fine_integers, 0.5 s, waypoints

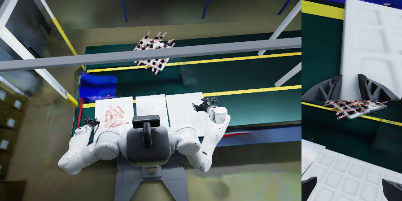R 352 -394 229, 74 33 -59, 41 -91 0, 80. L 348 474 14, 75 -11 -65, 5 -98 21, 19. Camera -184 -21 1330, 46 -1 -89, -5 -100 -2
35226,-39430,22930,-25827,-5595,-13146,7960,34842,47437,1389,26991,1922,12134,1875

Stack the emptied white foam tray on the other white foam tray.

35227,-39430,22930,-25827,-5595,-13146,7960,34765,47728,3663,27293,1956,11703,0
